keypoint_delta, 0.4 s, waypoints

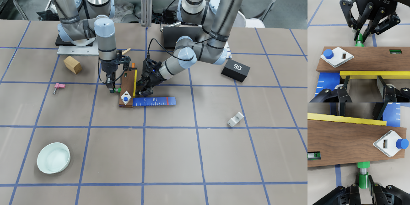R -168 781 531, 0 95 -32, 0 -32 -95, 21. L -41 777 536, -67 74 -1, -1 0 100, 56. Camera 803, 4 86 51, 100 -5 0

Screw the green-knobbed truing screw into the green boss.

R501491451499498572499527609 L500500500499499496500500505
